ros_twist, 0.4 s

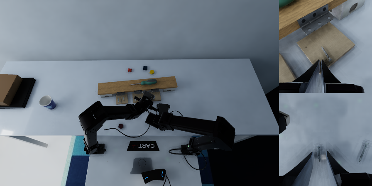R 164 -112 13, 42 -6 -91, -11 -99 2, 21. L 309 -53 21, 68 -44 -59, -55 -83 -2, 3. Camera -145 6 933, 49 1 -87, 1 -100 -1

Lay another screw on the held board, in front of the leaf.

right_twist: {linear: {x: 0.001, y: 0.000, z: 0.000}, angular: {x: 0.00, y: -0.01, z: 0.01}}
right_gripper: {position: 0.001}
left_twist: {linear: {x: 0.000, y: 0.000, z: 0.000}, angular: {x: 0.00, y: 0.00, z: 0.00}}
left_gripper: {position: 0.002}
